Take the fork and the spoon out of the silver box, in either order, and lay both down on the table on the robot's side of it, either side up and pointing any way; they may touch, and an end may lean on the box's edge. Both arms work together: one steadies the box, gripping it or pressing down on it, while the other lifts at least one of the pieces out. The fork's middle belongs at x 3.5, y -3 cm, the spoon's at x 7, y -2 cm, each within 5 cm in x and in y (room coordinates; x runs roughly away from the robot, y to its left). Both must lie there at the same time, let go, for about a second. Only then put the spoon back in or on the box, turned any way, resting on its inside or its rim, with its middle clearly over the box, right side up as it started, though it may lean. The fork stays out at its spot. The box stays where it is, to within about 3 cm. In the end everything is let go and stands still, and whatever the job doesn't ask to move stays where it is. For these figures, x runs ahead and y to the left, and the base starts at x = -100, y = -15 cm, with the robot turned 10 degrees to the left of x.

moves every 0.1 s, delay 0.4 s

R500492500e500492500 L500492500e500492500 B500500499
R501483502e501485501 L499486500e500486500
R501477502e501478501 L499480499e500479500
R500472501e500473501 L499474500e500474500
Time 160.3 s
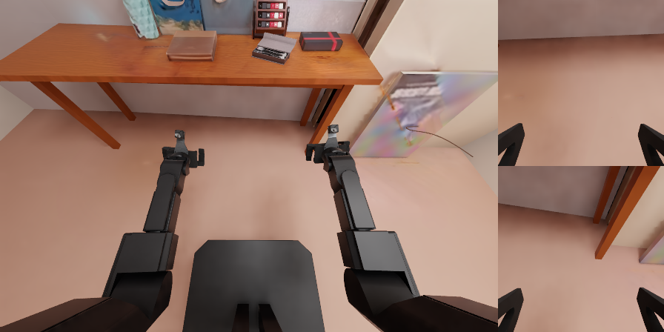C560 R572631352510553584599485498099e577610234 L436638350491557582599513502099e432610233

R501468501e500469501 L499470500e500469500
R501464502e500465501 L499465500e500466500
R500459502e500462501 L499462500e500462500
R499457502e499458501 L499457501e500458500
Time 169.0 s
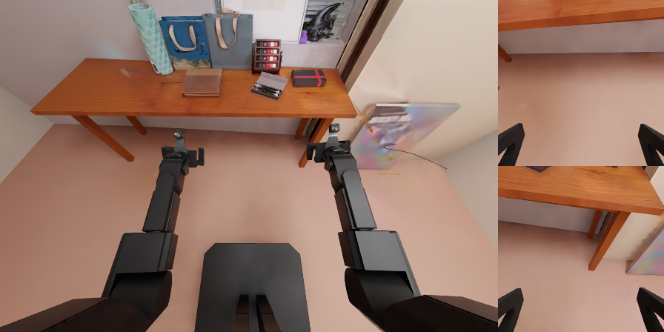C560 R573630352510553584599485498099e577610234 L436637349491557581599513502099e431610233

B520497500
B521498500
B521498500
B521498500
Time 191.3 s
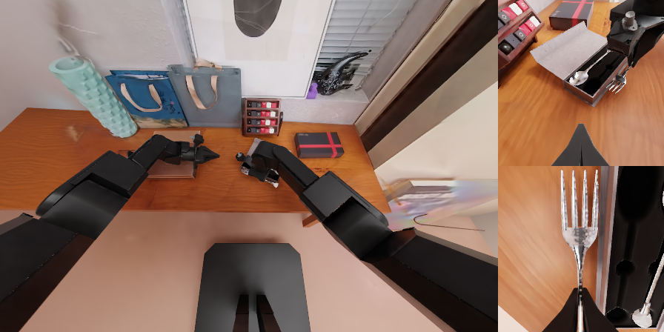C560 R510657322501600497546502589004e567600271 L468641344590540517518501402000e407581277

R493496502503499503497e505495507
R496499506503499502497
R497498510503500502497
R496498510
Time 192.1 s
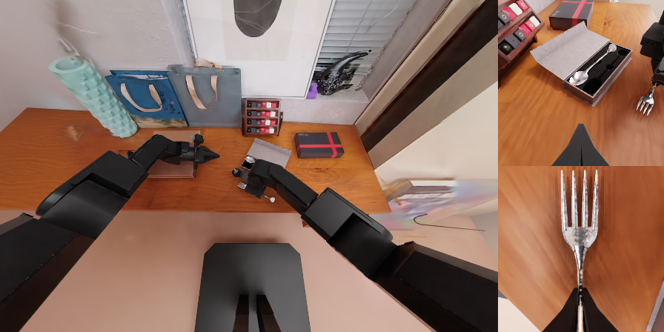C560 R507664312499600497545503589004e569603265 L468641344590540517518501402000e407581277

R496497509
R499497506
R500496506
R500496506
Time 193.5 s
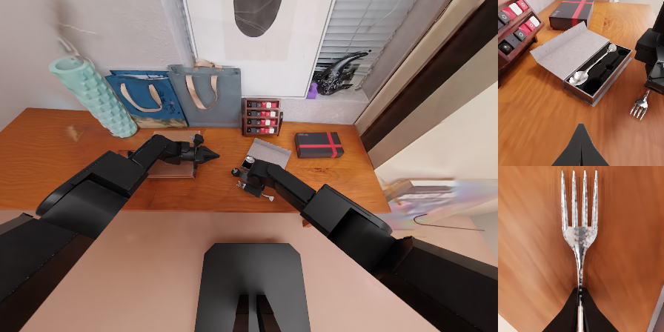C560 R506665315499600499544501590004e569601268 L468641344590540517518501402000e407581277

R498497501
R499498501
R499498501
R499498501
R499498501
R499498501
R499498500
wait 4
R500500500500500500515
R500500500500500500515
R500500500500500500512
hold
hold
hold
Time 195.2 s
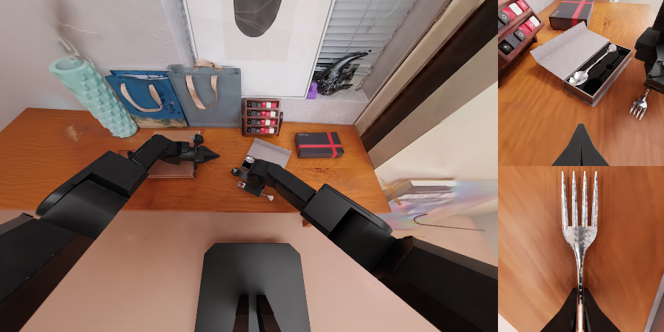C560 R506665315499600500544501590016e569601268 L468641344590540517518501402000e407581277

hold
R500487501
R500474502
R501469516 L509504500
R505472528 L518508500
R509478530 L522509499499500499500
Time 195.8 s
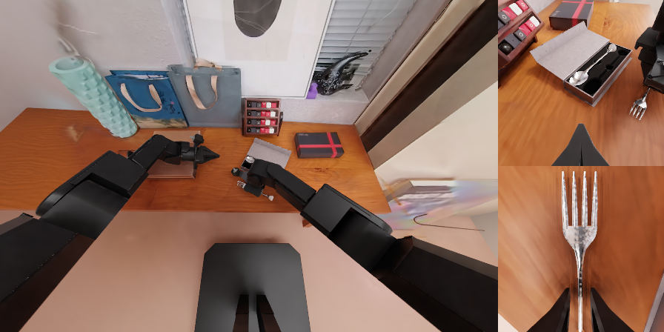C560 R506665314500600499544501590017e569601269 L468641344590540517518501402000e408581277

R511490531e506480527 L525514498
R514501531498502499500e504477529 L526519498
R522505537499502496500 L532521496498499501500
R515505523499502498500 L524513496
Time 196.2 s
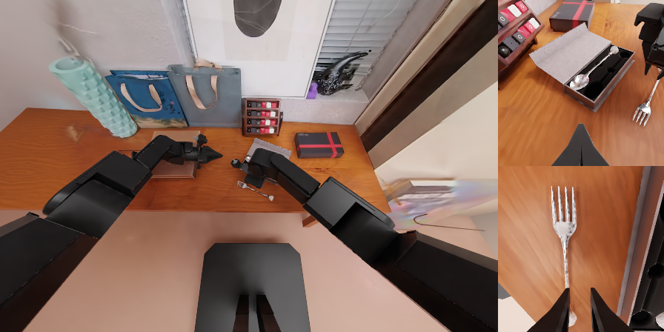C560 R507653322498600501543500590017e570597274 L474642345590539517518501402000e411583278

R512505520498502498500 L522514496
R508503522 L520519497
R510502526 L524520495
R503500515e496485516 L517511496
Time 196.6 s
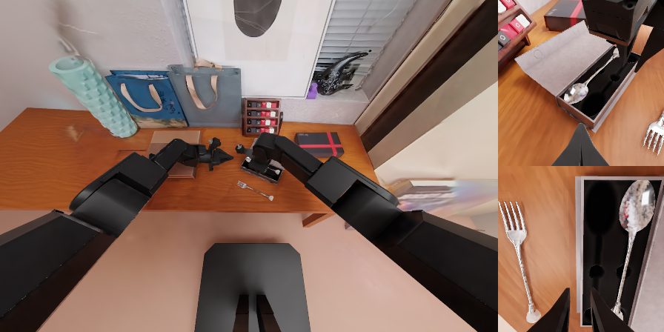C560 R511652334498600501544500590017e571591283 L484647345590540518519501402000e418585280

R496502501e497492508 L508510500
R497504496 L503512502
R499503497 L506511500
R498507497 L505511497
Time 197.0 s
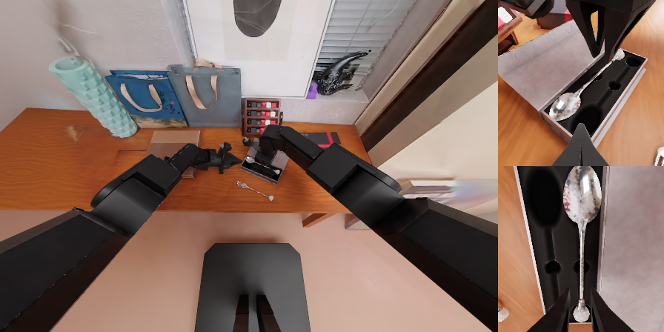C560 R517653343499600501546500589017e571585288 L492653344590540518520500402000e425587282

R498510497 L500510497
R499511496 L497510498
R496507497 L498507498
R496507497 L499506498
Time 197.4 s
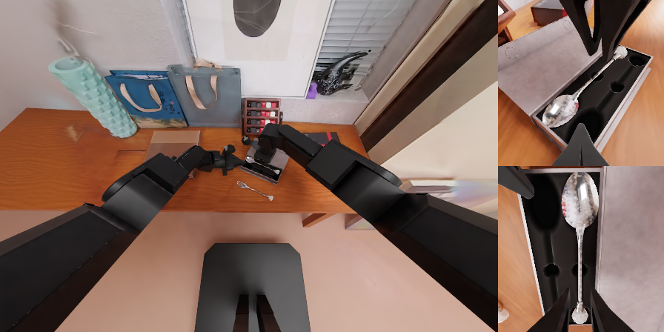C560 R516653343499600500546500589017e570584290 L495657344590540518520500402000e430587285

R495508498e496496504 L499506496
R497509497e495496504 L498506496
R498505499 L498506496
R497501500 L498506496
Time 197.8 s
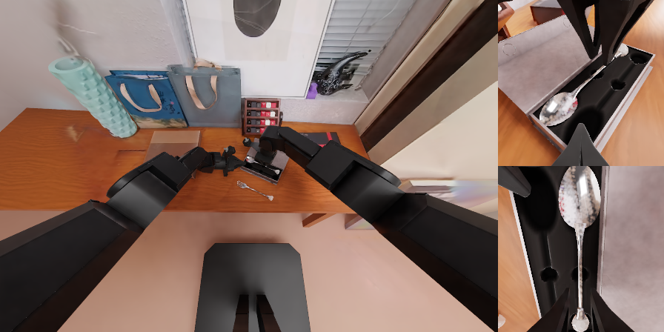C560 R516656343499600500546501589017e570583290 L495658345590539519520500402000e432586286

R496499500 L498506496
R495499500 L498505496
R495499500 L498505496
R495499500 L498504497
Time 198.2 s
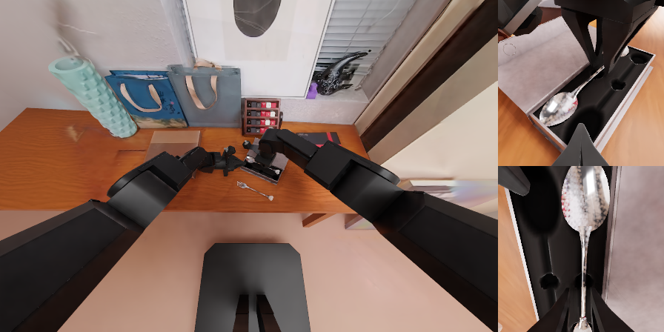C560 R517659342500600499546501589017e569583291 L495658345590539519520501402000e432586287

R496499500 L498504497
L498504497
L498504497
L498504497
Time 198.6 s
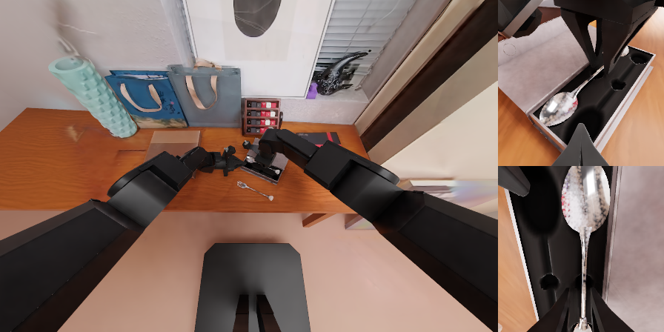C560 R516659342500600499546501589017e569583291 L495658345590539519520501402000e432586287

L498504497
L498504497
L498504497
L498504497
R501502501 L498504497
R501504502500501500500 L498504497
R501503501 L498504497
L498504497
L498504497
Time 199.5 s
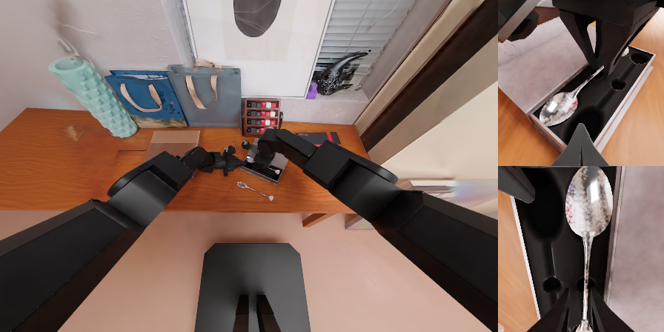C560 R516659342499600499546501589017e568583291 L495658345590539519520501402000e432586287

L498504497
R500502500 L498504497
R500505500 L498504497
R500505500 L498504497
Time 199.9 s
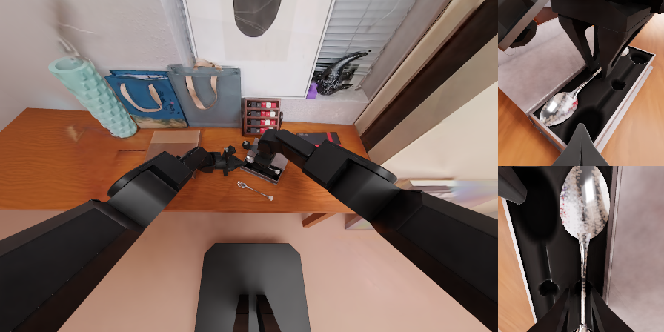C560 R516660343499600499546501589017e567583292 L495658345590539519520501402000e432586287

R501506499 L498504497
R501506500 L498504497
R501506499 L498504497
R501506497 L498504497
R502505497 L498504496
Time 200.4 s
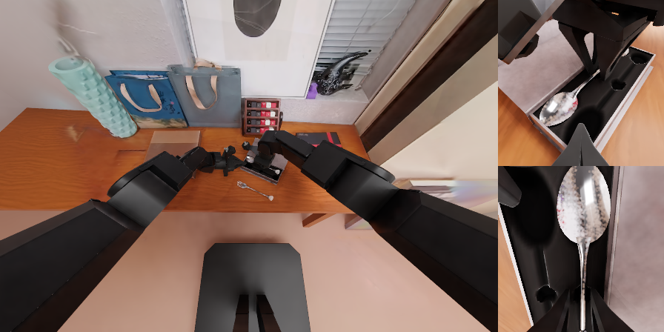C560 R516662343499600499547501588017e566583292 L495658345590539519520501402000e432586287

R502504497 L498504496
R502505497 L498504497
R502504497 L498504497
R502504497 L498504496
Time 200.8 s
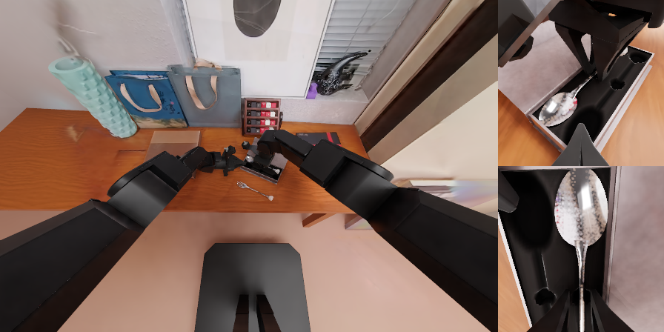C560 R515662344499600500546500589017e566582293 L495658345590539519520501402000e432586287

R502504497 L498504496
R502504498 L499504497
R502504497 L499504497
R502504497 L499504496
R502504497 L498504497
R502504498 L498504497
R502504498 L499504497
R502505497 L498504496
R502503498 L499504496
R501501499 L499504497
R501501499499500500482 L499504497
R501503498499500500482 L499503496
R500503497499500500494 L499504496
R500503496 L499503497
R500503496 L498503497
R500502497 L498503497
R500491499 L499503497
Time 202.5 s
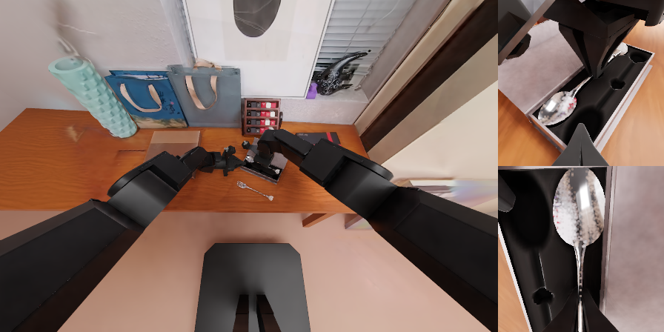C560 R516662344500600500546500589004e565582293 L495659345590539519520501402000e432586287

R501481500 L498503497
R494474491 L498503497
R490474481502500503496 L499503497
R489489467501498503496 L499503497
R487500463501498503496 L498503497
R487501466500497502496 L498503497
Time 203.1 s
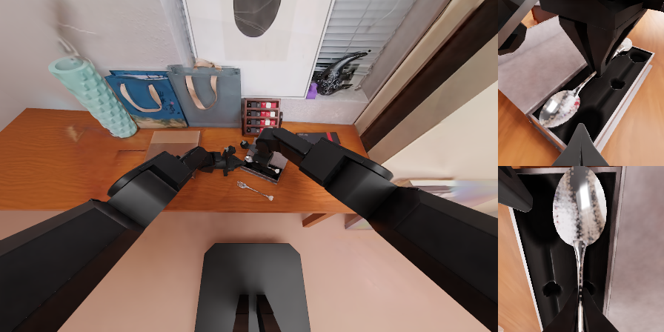C560 R514656343502600499546500589004e567583291 L495659345590539519520501402000e432586287

R486512462498496501496e505511486 L499494499
R483520464499495502496e500510489 L499485500
R487522475499495502496 L490477500
R490525481498496501496 L482469502503500496500
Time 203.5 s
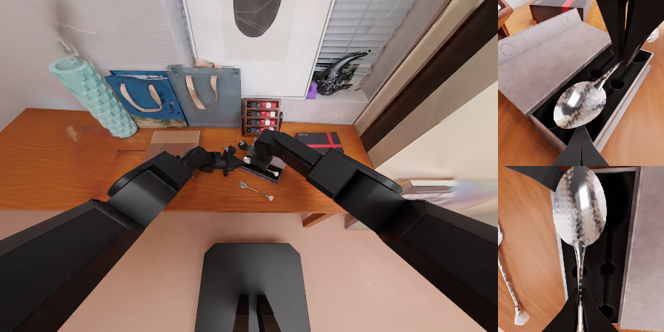C560 R513653336501600501548499588004e572587286 L495659345590539518520501402000e432586286

R496517494 L470468507504499496500
R503512500 L462469509504498497500
R504509500 L467474507503498498500
R503506500 L473477505503499498500
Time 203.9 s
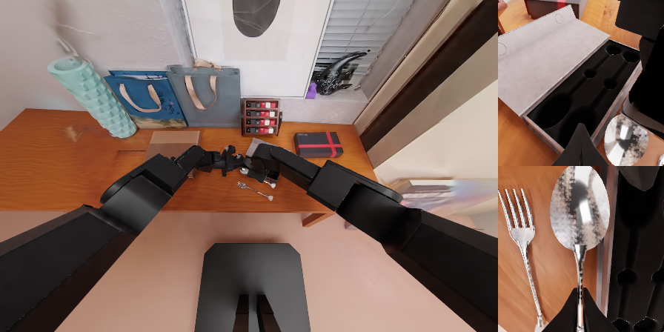C560 R508661326499600500544500590004e572590283 L494656343589543516519498402000e427587283

R503503500 L479479504503500497500
R503502500 L480480504503499497500
R503501499e503495504 L482481505503499498500
R503501499e503495505 L485482505503499498500
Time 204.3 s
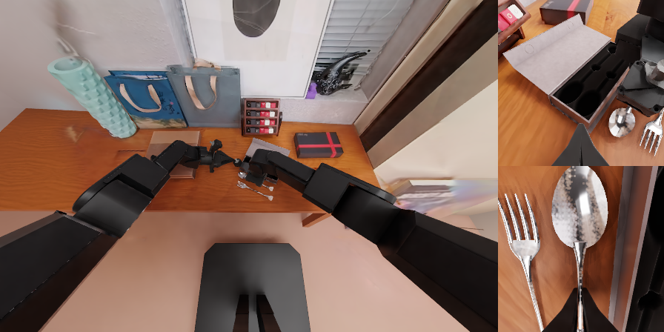C560 R507665325499600499544501590004e569591283 L481649344589543517520499402000e417586279

R504500500 L488485504502500498500
R502499502 L489485505502499497500
R502499502 L489485506503499498500
R502499501 L488484506503499498500
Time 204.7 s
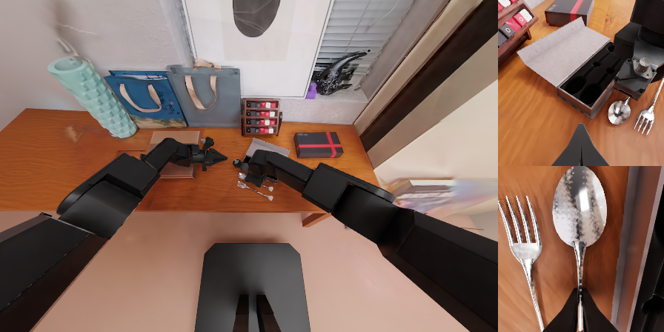C560 R506665324499600499543501590004e569591283 L475646344589542517520499402000e412584278

R502499501 L489483506503499498500
R502499501 L491483507503499498500
L494484506503500497500
L495486506503500498500
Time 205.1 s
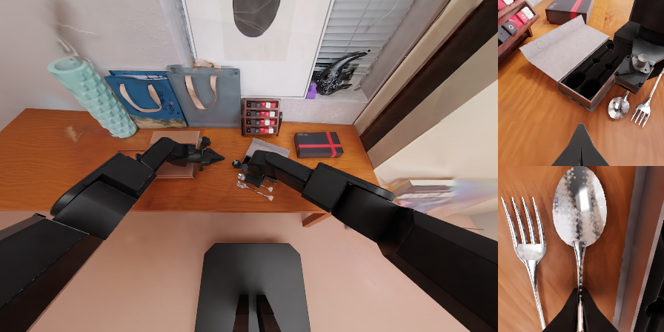C560 R506665324499600499543501590004e569590284 L472645343589543517520498402000e411583277

L495488506503499499500
L495488506503499498500
L496487506503500498500
L496488506503500498500
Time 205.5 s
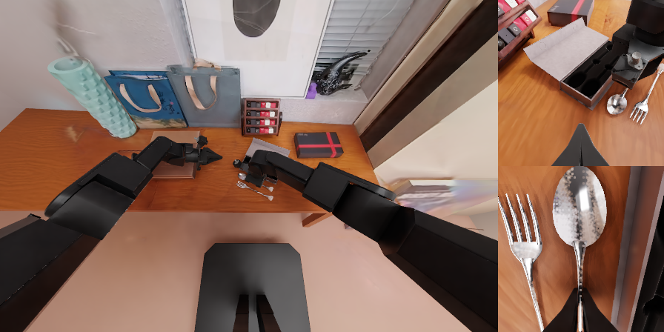C560 R507666324499600499544501590004e569590284 L471644344589542517520498402000e409583277

L497491505
L500493504
L501494503
L500495503
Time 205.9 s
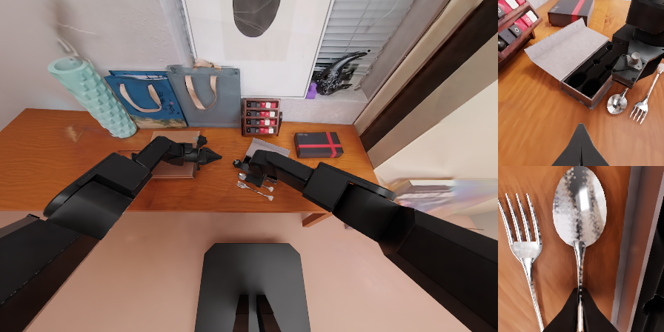C560 R507666324499600499544501590004e569590284 L470643344589542518520499402000e409583277

L499496503
L499497502
hold
hold
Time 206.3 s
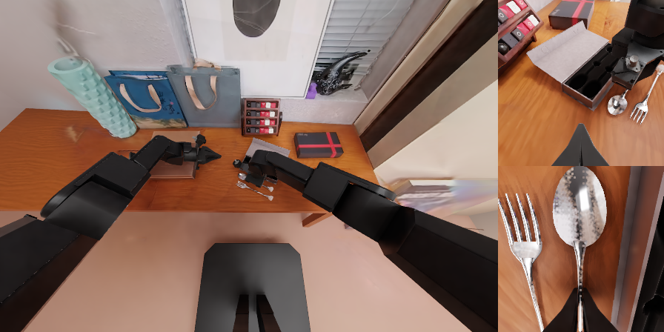C560 R507666324499600499544501590004e569590284 L470642344590541518519500402000e408582277

hold
hold
R500499500500500500518
R500500500500500500518
